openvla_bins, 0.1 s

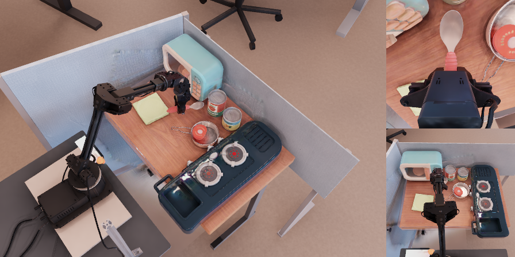R -47 -74 1234, 0 53 85, 26 82 -51, 21. Camera 1068, 0 -52 -85

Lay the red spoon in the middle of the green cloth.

116 126 129 128 124 122 0
